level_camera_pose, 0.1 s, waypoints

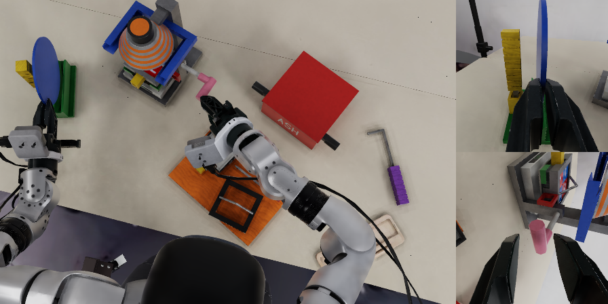R -36 820 283, -53 51 68, -31 -86 40, 31. L -328 810 283, -4 0 100, 100 0 4, 4. Camera 911, 0 97 23, 100 0 0
R491705321447551568469414540031 L418703321496500600600500504004

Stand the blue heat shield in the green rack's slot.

R491705321447551568469414540032 L418706321496500600600500504000
